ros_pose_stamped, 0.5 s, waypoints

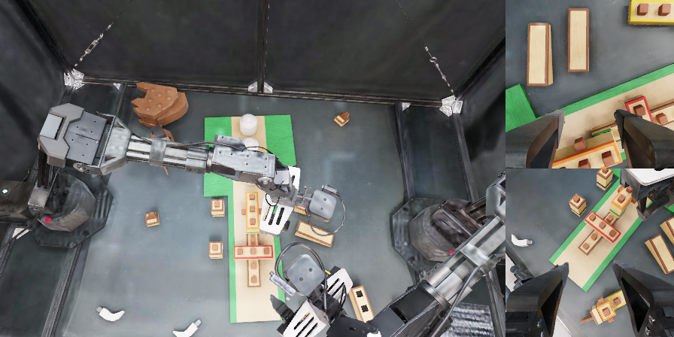R -174 -82 184, 41 52 -75, 74 -67 -7, 52. L -12 -81 117, -6 -24 -97, -97 26 0, 47. Camera -260 -17 867, 44 2 -90, 8 -100 1
right_pose: {position: {x: -0.1736, y: -0.0825, z: 0.1838}, orientation: {x: -0.860, y: -0.365, z: -0.312, w: 0.171}}
right_gripper: {position: 0.0516}
left_pose: {position: {x: -0.0118, y: -0.0810, z: 0.1174}, orientation: {x: 0.604, y: -0.787, z: 0.077, w: 0.097}}
left_gripper: {position: 0.0473}

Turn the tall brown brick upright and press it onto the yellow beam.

right_pose: {position: {x: -0.1507, y: -0.1640, z: 0.2004}, orientation: {x: -0.892, y: -0.343, z: -0.254, w: 0.145}}
right_gripper: {position: 0.0564}
left_pose: {position: {x: -0.0112, y: -0.0802, z: 0.1220}, orientation: {x: 0.605, y: -0.786, z: 0.080, w: 0.100}}
